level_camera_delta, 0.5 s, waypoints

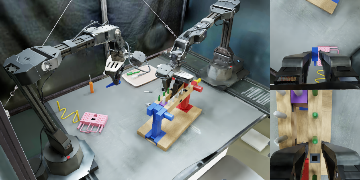R 149 598 767, -17 96 -21, -77 1 64, 20. L -73 535 772, 5 100 4, -24 5 -97, 12. Camera 755, 0 60 80, 100 0 0

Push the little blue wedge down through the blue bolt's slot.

R500500500500500500480 L567422424478535442488
